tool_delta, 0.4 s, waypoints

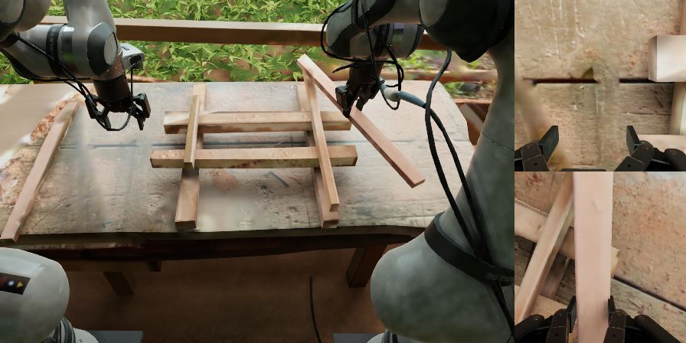R 267 663 796, -3 100 2, 89 2 45, 38. L -333 686 741, 0 100 -1, 100 0 4, 81. Camera 797, 1 75 66, 100 -2 0

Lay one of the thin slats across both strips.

R573399494499495436462 L484369530500500502499
